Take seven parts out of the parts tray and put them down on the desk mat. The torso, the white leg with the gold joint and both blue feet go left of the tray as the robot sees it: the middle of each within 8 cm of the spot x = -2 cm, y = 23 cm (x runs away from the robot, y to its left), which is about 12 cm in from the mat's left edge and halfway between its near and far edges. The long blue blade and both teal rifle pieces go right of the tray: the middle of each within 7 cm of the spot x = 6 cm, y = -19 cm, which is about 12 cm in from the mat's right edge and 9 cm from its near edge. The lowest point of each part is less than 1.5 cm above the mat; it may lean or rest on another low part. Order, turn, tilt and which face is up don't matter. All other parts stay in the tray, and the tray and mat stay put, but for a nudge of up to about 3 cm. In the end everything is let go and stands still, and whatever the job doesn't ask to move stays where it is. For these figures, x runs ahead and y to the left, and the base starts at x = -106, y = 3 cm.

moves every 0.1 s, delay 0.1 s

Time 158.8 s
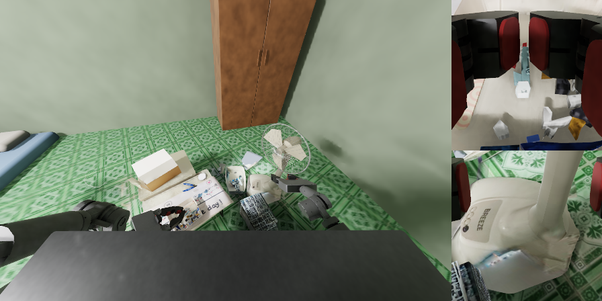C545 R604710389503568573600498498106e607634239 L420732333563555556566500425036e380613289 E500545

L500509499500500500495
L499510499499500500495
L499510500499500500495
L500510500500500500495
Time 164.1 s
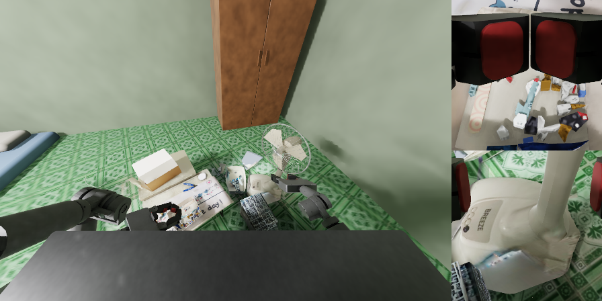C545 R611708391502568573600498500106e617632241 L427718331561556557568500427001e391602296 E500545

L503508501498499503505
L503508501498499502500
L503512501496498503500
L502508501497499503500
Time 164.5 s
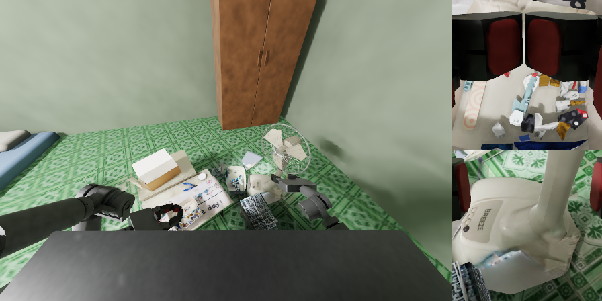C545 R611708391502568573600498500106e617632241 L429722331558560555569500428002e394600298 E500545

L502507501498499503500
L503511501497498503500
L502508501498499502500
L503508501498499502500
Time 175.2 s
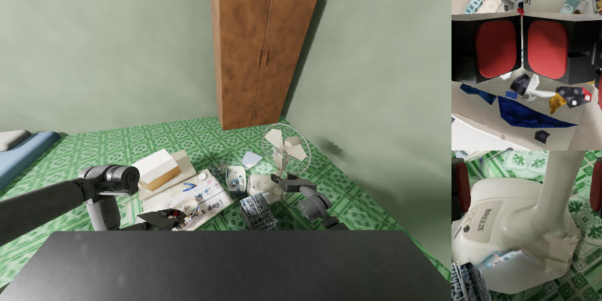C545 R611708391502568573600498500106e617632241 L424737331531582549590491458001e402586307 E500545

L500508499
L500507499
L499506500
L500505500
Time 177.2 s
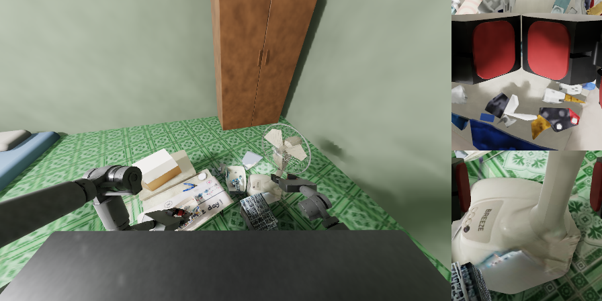C545 R611708391502568573600498500106e617632241 L431740334530582548591491459001e404586307 E500545

L500485501
L500485501
L501486502
L502486502
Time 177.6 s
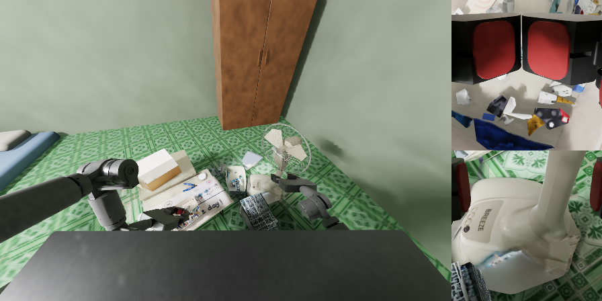C545 R611708391502568573600498500106e617632241 L431734334531582548590491458001e403581308 E500545

L502486501
L501491501
L500494503504505500500
L500494504508510499500
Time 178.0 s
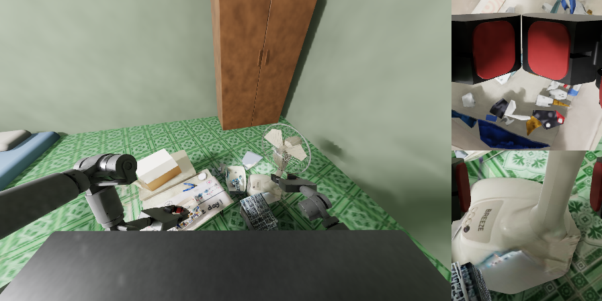C545 R611708391502568573600498500106e617632241 L431729335531581549590491457001e402578309 E500545

L501494503509512498500
L501494503509512498500
L501494503509512498500
L501494503508512497500
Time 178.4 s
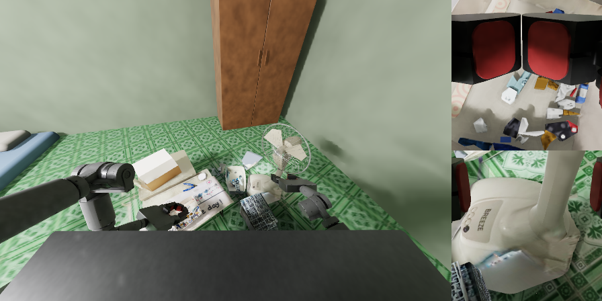C545 R611708391502568573600498500106e617632241 L432727337542574553581496442001e397584307 E500545

L501494503508512496500
L501493502508511496500
L501496501504507498500
hold
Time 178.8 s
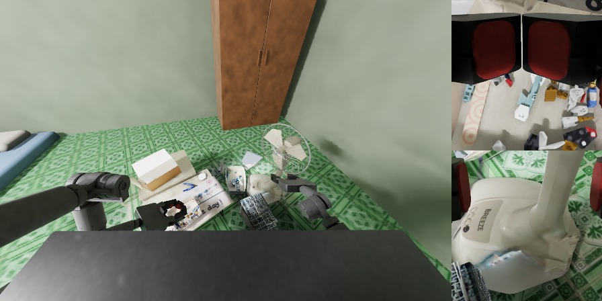C545 R611708391502568573600498500106e617632241 L431724338553566554571500429001e391590303 E500545

hold
hold
hold
L496503496502499498514
L493507493503499497505
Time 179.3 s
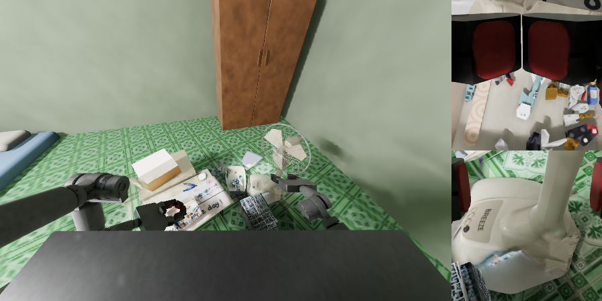C545 R611708391502568573600498499106e617632241 L431724338554564554570500429002e390591302 E500545

L496505495
L495505494502499498500
L493507493503499496500
L494506493502500498505
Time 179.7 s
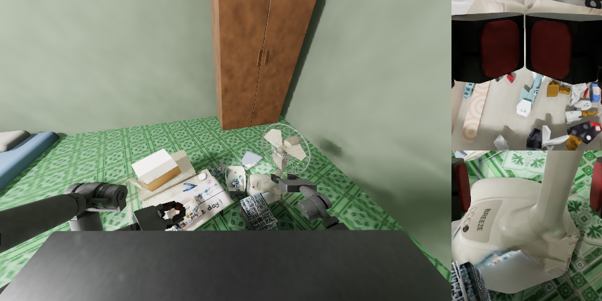C545 R611708391502568573600498499106e617632241 L430726336556560557571500430002e386598297 E500545

L495505494502500498500
L493506493503499497500
L495504496502499498500
L498507496500500499506
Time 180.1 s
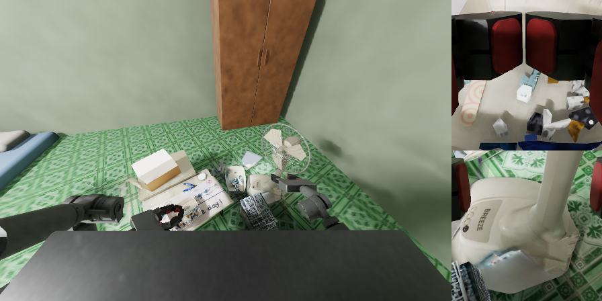C545 R611708391502568573600498500106e617632241 L427729333558556559571500430003e383605290 E500545

L500508500500500500506
L500509499500500500514
L500510499500500500514
L500510500500500500518
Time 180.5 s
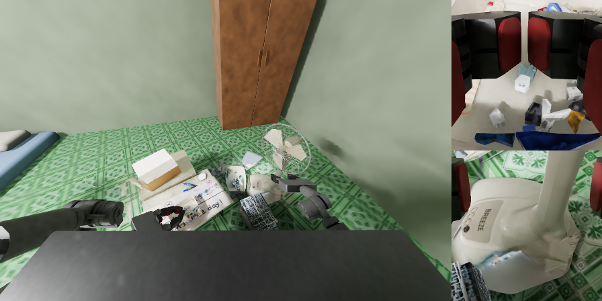C545 R611708391502568573600498500106e617632241 L427732333558555559571500430013e383608287 E500545

L500509500500500500513
L500509499
L500510499
L500510500500500500508
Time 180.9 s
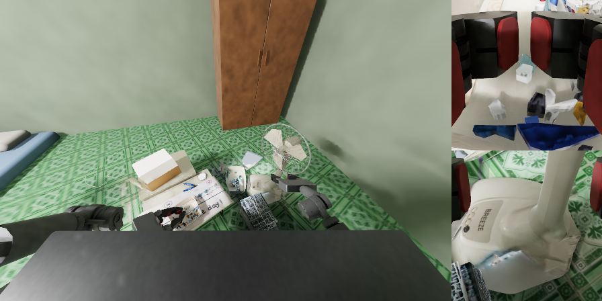C545 R611708391502568573600498500106e617632241 L426736333558556559571500430014e383611284 E500545

L499510499500500500515
L499510499500500500509
L499510499
L499507498
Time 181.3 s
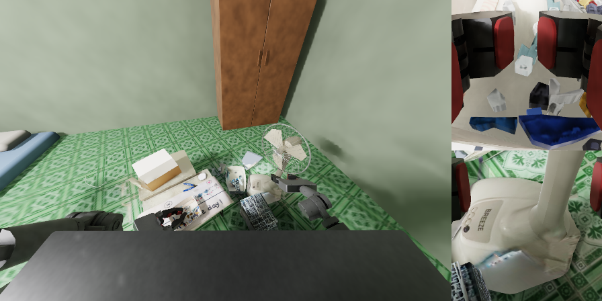C545 R611708391502568573600498500106e617632241 L426740333558555560571500430026e383615280 E500545

L499504498499500500509
L499504498499500500495
L498505497499500500495
L498504498500499500495
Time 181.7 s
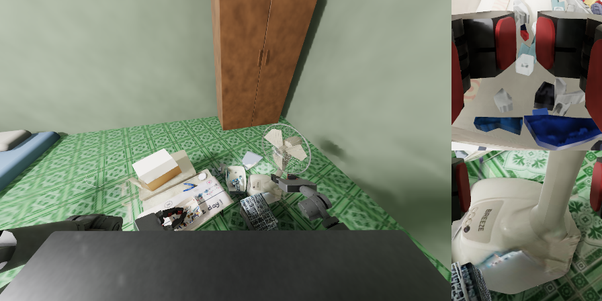C545 R611708391502568573600498500106e617632241 L426740334559554560571501430025e383616278 E500545

L499503498499499500495
L499503497499500500495
L499503498499500500495
L499503498499500501496
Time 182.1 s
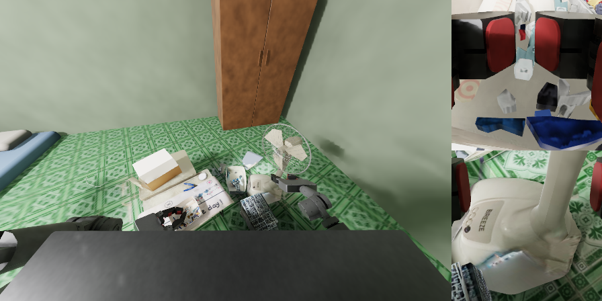C545 R611708391502568573600498500106e617632241 L426741334559554560572501430006e383617277 E500545

L500501498
L499502499
L499502499500500500508
L499501499
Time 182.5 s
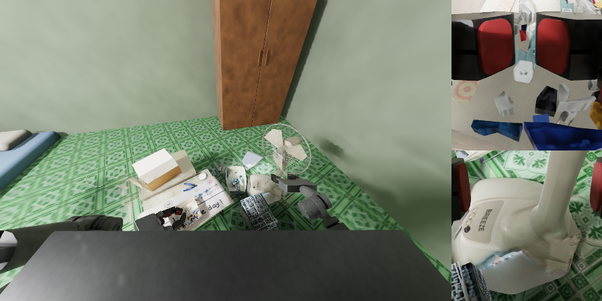C545 R611708391502568573600498500106e617632241 L426741334558555560571501430003e383616278 E500545

L500501499
L500501498
L499501499
L501496501
L503490502
L502492503
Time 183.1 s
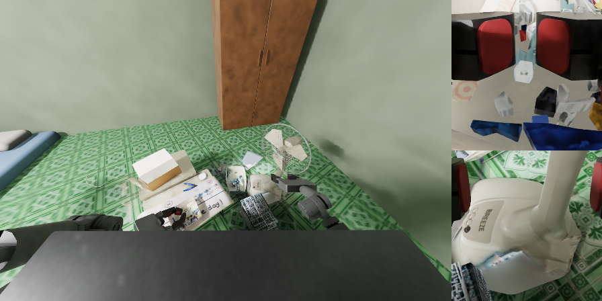C545 R611708391502568573600498500106e617632241 L426741333558556559571500430003e383616279 E500545

L500492501
L500488500
L500490501
L500490502
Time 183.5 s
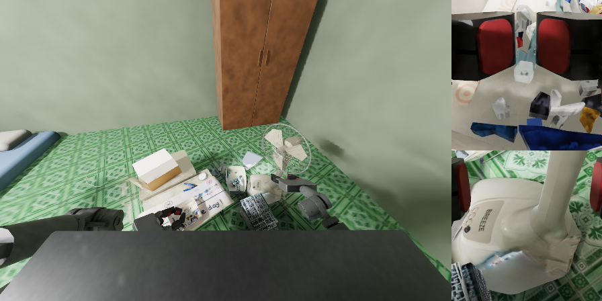C545 R611708391502568573600498500106e617632241 L426738332558556559572500430003e383612283 E500545

L500487501
L500485501
L500491501
L500491501
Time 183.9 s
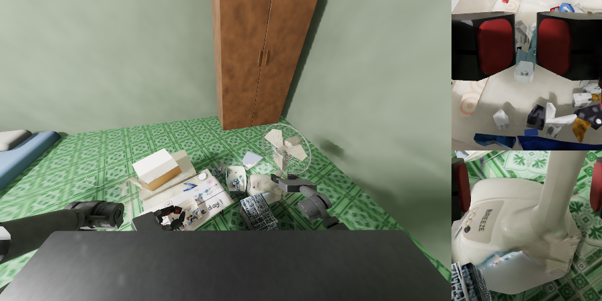C545 R611708391502568573600498500106e617632241 L427733333558556559571500430003e383608287 E500545

L499488500
L500486501
L500489501
L500489501
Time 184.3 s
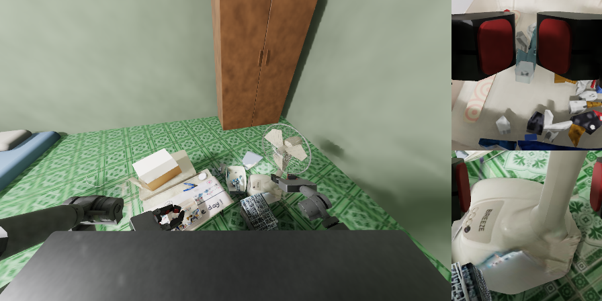C545 R611708391502568573600498500106e617632241 L427728332558556559571500430003e383605290 E500545

L500487501
L500486501
L500486501
L500486501
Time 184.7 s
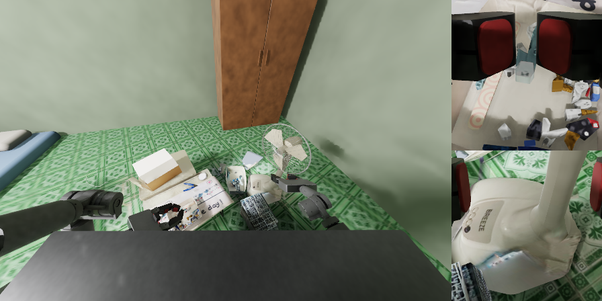C545 R611708391502568573600498500106e617632241 L427723333558556559571500430003e383601293 E500545

L500485501
L500491501
L500498501
hold
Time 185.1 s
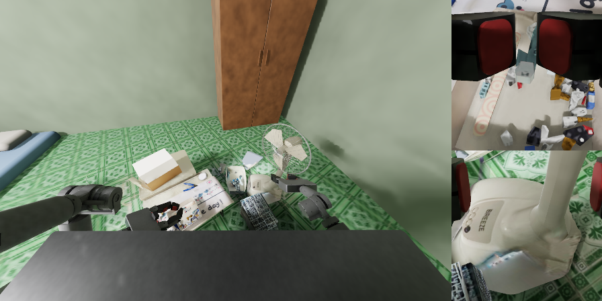C545 R611708391502568573600498500106e617632241 L427718333558556559571500430002e383598296 E500545

hold
L505500501
L511500503
L511500504
L513499504
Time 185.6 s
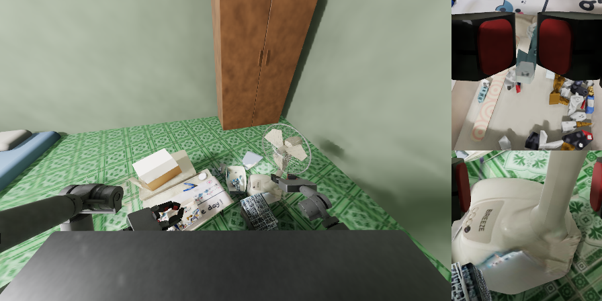C545 R611708391502568573600498500106e617632241 L429718334558556559571500430002e384597297 E500545

L513500504
L513500504
L513500504
L513500504499501500500
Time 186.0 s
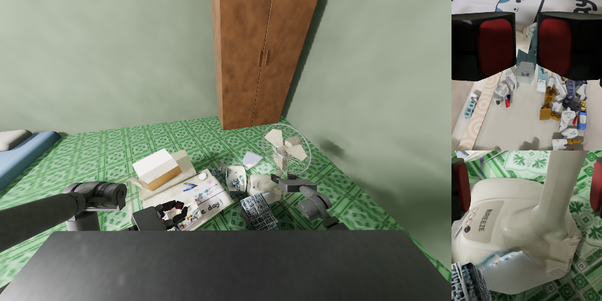C545 R611708391502568573600498500106e617632241 L435718335558556559571500430002e387596298 E500545

L514500504
L512499504
L512500503
L513500504
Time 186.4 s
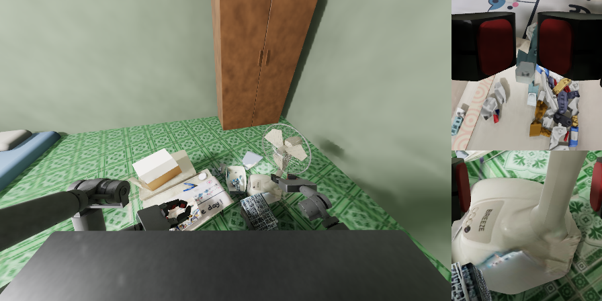C545 R611708391502568573600498500106e617632241 L440718337559556558571499429002e390595300 E500545

L513500504
L513500504
L513500504
L513500504
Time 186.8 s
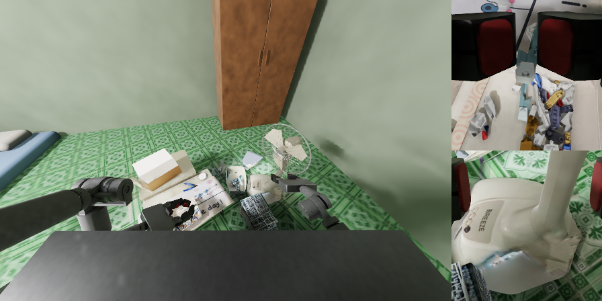C545 R611708391502568573600498500106e617632241 L446718339559556558571499429002e393594301 E500545

L514500504500501500500
L511500504
L511500504
L513500504
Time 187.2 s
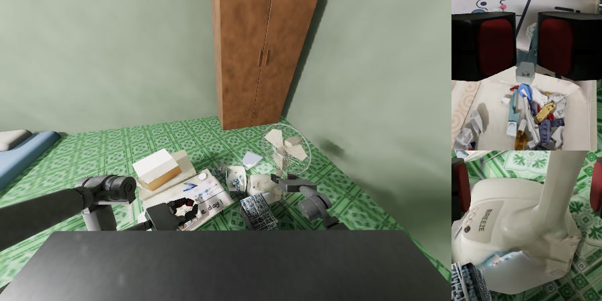C545 R611708391502568573600498500106e617632241 L451718340559556558570499429002e396593302 E500545

L513499504
L513500504
L513500504
L514500504500501500500
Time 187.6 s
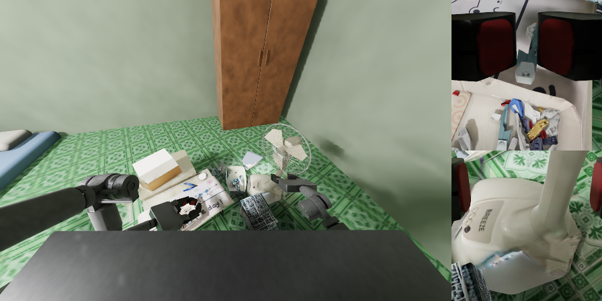C545 R611708391502568573600498500106e617632241 L457718342559556558570499429002e399593303 E500545

L514500504
L511500503
L511500503
L512500504
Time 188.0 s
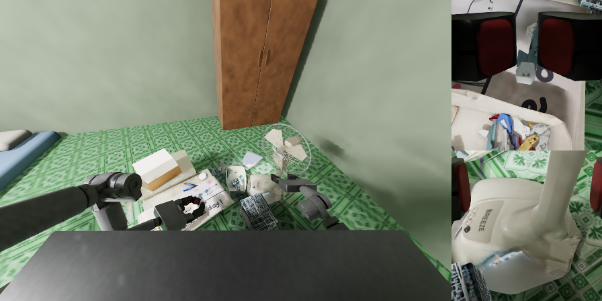C545 R611708391502568573600498500106e617632241 L462718343560556557570499428002e403592304 E500545

L513500504
L513500504
L514500504500501500500e500497501
L514500504e498497501
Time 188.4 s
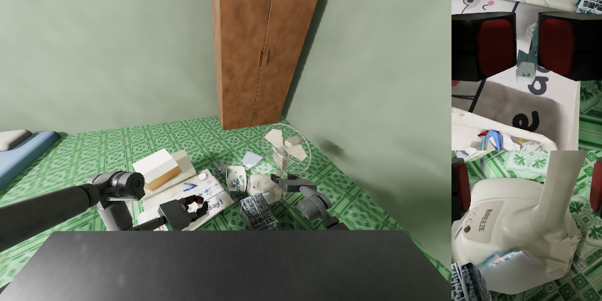C545 R611708391502568573600498500106e617632241 L468718345560556557569499428002e405591304 E500545

L515500503
L510500504
L510500504
L513500504
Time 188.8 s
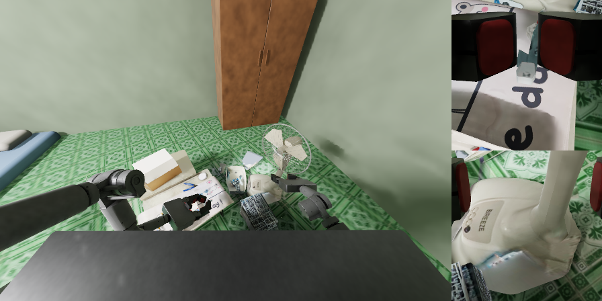C545 R611708391502568573600498500106e617632241 L472718347560556557569499428002e406590304 E500545

L513501504e498499500
L513502504500501501500e496500500
L515501503
L513501504
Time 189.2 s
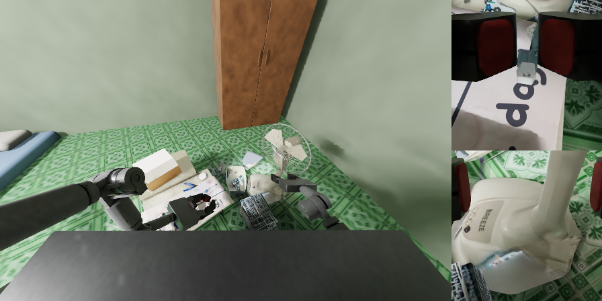C545 R611708391502568573600498500106e617632241 L479719348560557556568499427002e407590304 E500545

L513501504
L510501503
L508505502e493506497
L508509502e492510495
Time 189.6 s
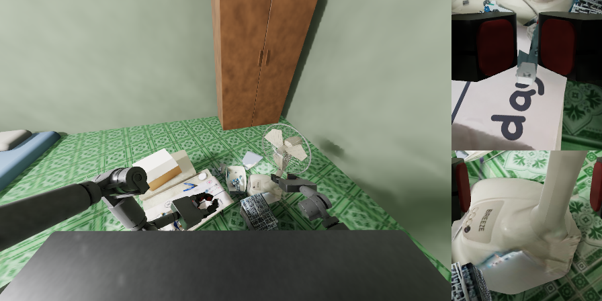C545 R611708391502568573600498500106e617632241 L484719350560557556568499427002e409590304 E500545

L509510503
L508511502
L509510502
L506512500
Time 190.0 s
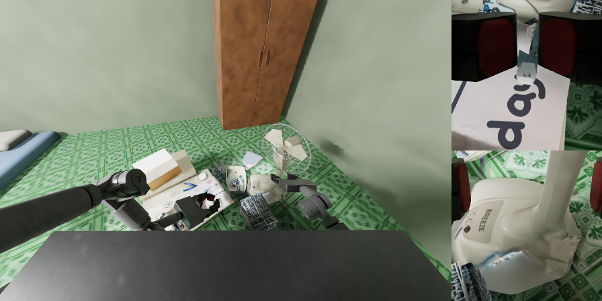C545 R611708391502568573600498500106e617632241 L486724351560557557569500427002e408594302 E500545

L502513500e493514491
L501514499e492514490
L503514499
L501513500
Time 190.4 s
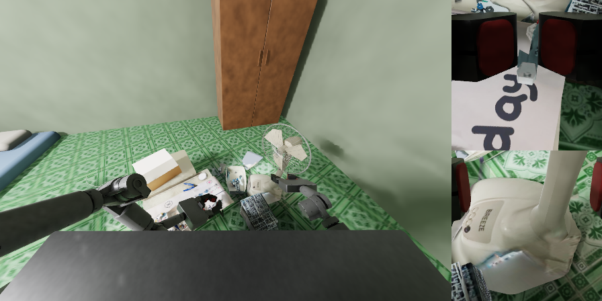C545 R611708391502568573600498500106e617632241 L489729351560556556568500427002e408599298 E500545

L501512499
L500514499
L500514499
L500513499
